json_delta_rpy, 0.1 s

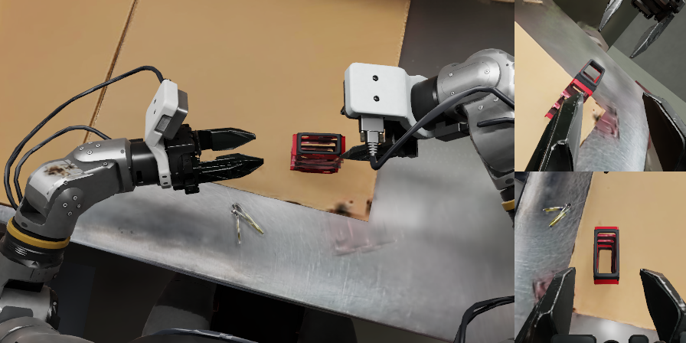R 303 -61 149, -12 57 -81, 98 17 -2, 49. L 263 47 136, 36 -92 -12, -72 -36 59, 42. Camera 103 4 721, 23 5 -97, 21 -98 0

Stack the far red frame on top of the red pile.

{"right": {"position": {"x": 0.1, "y": -0.9, "z": 1.6}, "grip": 0.61}, "left": {"position": {"x": -0.3, "y": 0.8, "z": 0.1}, "grip": 0.53}}
